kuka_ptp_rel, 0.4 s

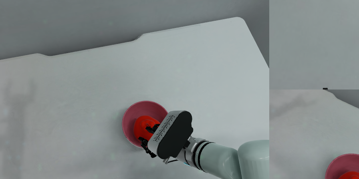R joints 28 87 -158 -124 -1 59 58, 291 -64 138, 52 39 -76, 65 -76 5, 26. L joints -14 -119 78 31 11 62 -33, 508 302 259, 96 -15 22, -19 -97 17, 62. Camera 116 13 811, 42 -10 -90, -24 -97 0

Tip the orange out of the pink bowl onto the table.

R: PTP_REL {A1 -3.55, A2 -3.93, A3 -0.77, A4 2.83, A5 -2.13, A6 -12.94, A7 -6.71}
R: GRIP(27.7)
